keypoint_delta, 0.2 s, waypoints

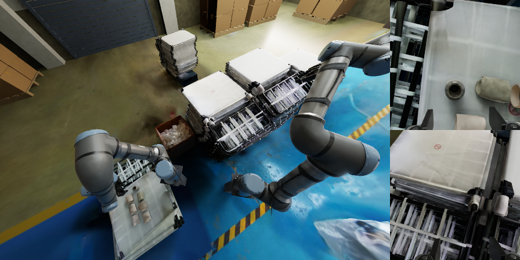R 625 474 632, -46 80 39, 64 0 76, 60. L -691 1046 46, 16 98 7, 72 -7 -69, 69. Camera 1592, -6 86 51, 100 7 0

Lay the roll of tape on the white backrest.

R500500500503500504497500497 L500497501503499496496500503
